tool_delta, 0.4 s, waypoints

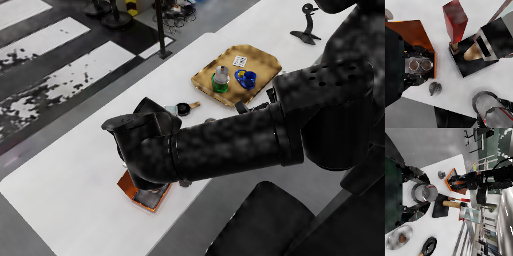R 68 867 596, -84 50 -22, -26 -1 97, 56. L -113 897 483, 0 100 1, 89 0 -45, 39. Camera 918, 0 79 62, 100 0 0

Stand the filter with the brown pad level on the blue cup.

R495506485445500535459 L497501502500500500461
